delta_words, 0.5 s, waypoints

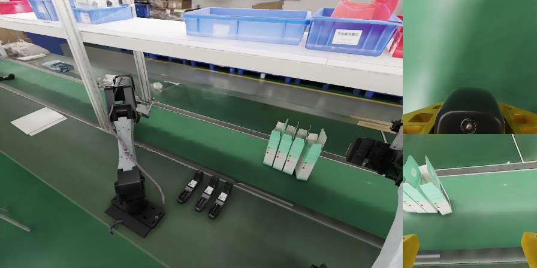R 431 337 339, 37 57 73, 86 7 -50, 87. L -367 593 912, -4 99 17, -10 16 -98, 35. Camera 636, 0 61 80, 100 0 0

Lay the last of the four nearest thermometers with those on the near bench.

R right 4 down 28 away 7 tipnear 2 cw 6 tipleft 12 close 1 L right 48 up 12 near 56 tipnear 2 ccw 9 tipright 1 close 11
